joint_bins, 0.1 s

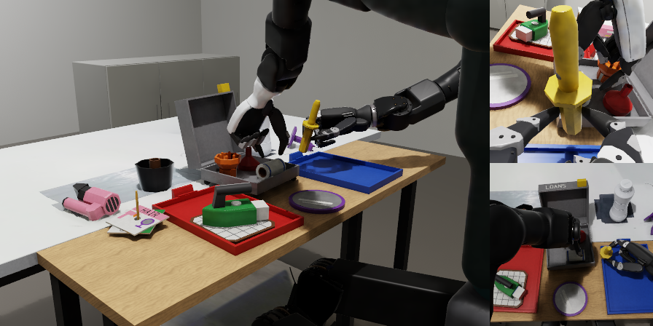R joints -50 -51 78 -2 32 -8 -19, 449 -85 99, 11 92 -37, 97 -3 22, 19, tips 20 73 204, 16 114 201, 3 69 135, -20 76 137, -43 84 138. L joints -110 8 -140 20 -91 23 5, 486 -5 67, -25 -30 -92, 96 6 -28, 45, tips 6 82 186, 9 147 182, 20 97 133, 42 104 129, 65 111 125. Camera -164 746 349, 67 -68 -29, -72 -70 0

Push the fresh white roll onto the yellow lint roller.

137 130 119 126 132 128 125 0 128 128 128 128 128 128 128 128 128 128 128 128 128 128 128 127 126 124 128 126 125 127 146 128 128 128 128 128 128 128 128 128 128 128 128 128 128 128
